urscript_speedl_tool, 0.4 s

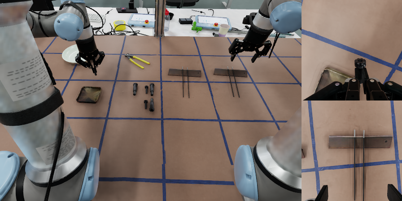R 417 448 625, 1 99 12, 99 0 -11, 89. L -269 510 632, 0 100 0, 93 0 36, 8. Camera 591, 1 76 65, 100 -1 0

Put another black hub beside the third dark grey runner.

speedl(in_tool([0.000, 0.000, 0.000, 0.00, 0.00, 0.00]), a=5) # right
rq_move(0) # right
speedl(in_tool([-0.139, 0.188, 0.038, 0.00, 0.00, 0.50]), a=5) # left
rq_move(234) # left
